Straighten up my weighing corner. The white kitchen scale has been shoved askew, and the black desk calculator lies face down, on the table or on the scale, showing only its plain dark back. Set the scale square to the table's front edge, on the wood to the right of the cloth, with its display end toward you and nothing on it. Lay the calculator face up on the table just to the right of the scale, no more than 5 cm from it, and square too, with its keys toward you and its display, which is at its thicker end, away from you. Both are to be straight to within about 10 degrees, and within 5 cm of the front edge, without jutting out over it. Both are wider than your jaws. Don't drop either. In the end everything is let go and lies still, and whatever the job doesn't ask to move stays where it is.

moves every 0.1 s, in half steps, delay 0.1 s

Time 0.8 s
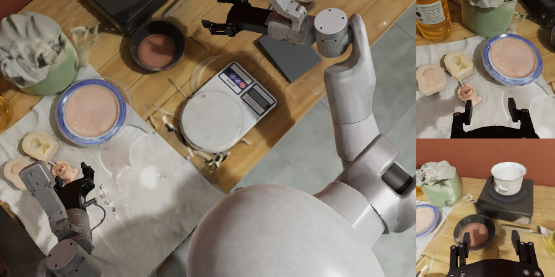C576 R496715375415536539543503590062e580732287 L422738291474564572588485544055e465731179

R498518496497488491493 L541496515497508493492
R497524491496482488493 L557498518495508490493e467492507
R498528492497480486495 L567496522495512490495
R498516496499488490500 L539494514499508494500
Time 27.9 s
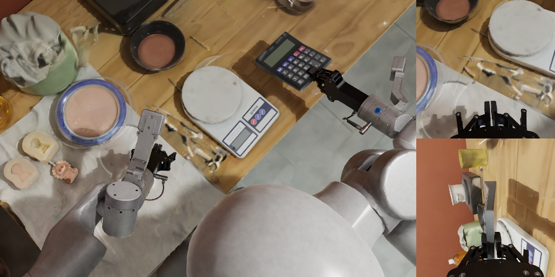C576 R554735349433534566524594476012e612688229 L467746307514578561597501476002e410678205

hold
hold
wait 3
R500512500498500499490
R500524500498500496490
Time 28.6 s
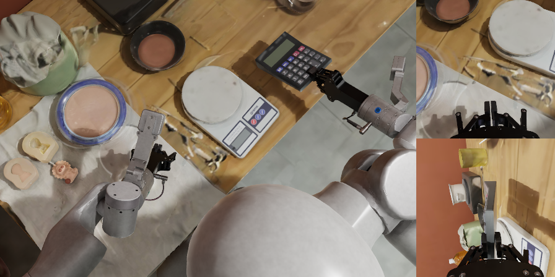C576 R554735349433535566524594475012e612688230 L467746307514578561597501476002e410678205

R503550499494498494490
R504568501491498492490e517508525
R503546502494500494490e517500521
R503540499496498495490
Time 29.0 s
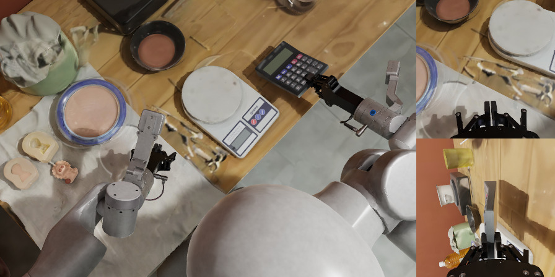C576 R554745348434540564529592472012e614690233 L467746307514578561597501476002e410678205

R505548496496498495490
R504540498
R504530498
R508536495
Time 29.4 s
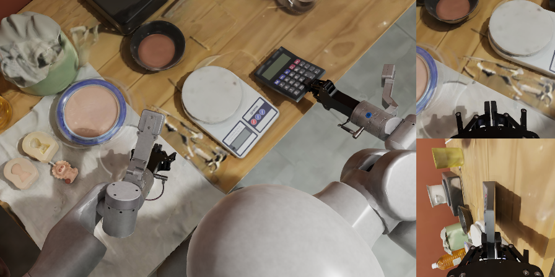C576 R555752348434542562531591471012e615691235 L467746307514578561597501476002e410678205

R507536493
R504530493e508496510
R507532493e510494511
R508530491496500495490
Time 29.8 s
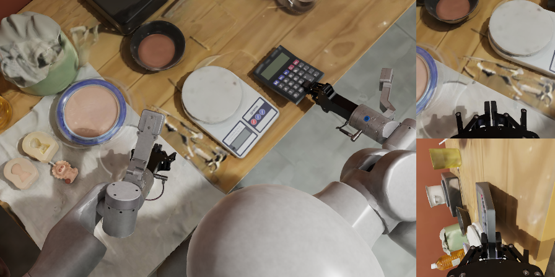C576 R555755348434541563530591472012e615692236 L467746307514578561597501476002e410678205

R510528492496500495490
R510526492
R508528491
R507528493
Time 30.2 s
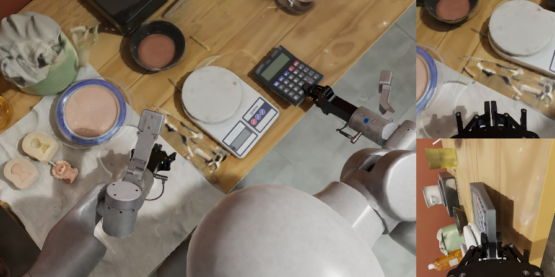C576 R556758347434542563530591472014e616692237 L467746307514578561597501476002e410678205

R507524493
R506518494
R506514494e507494504
R506514494e507494504
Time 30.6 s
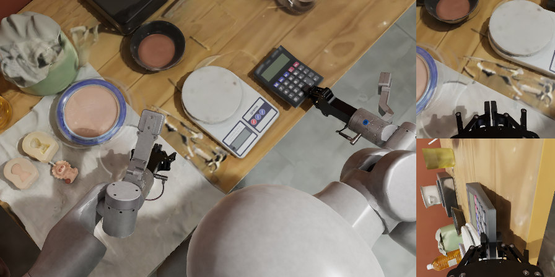C576 R556760347434542563530591471014e616693237 L467746307514578561597501476002e410678205

R506514494
R505512496
R504508498
R503504499
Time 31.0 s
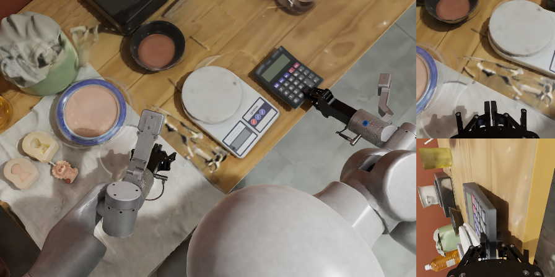C576 R556761346435543562531590471015e616692238 L467746307514578561597501476002e410678205

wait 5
R500500500500500500515
R500500500500500500515
R497494501501500503513
R492488505
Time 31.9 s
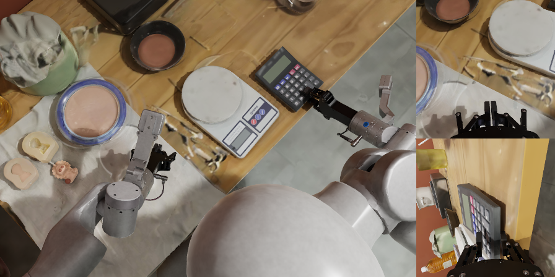C576 R557763346436545562533589469028e616692238 L467746307514578561597501476002e410678205

R493492503
R496494502
R496496502
R502496497
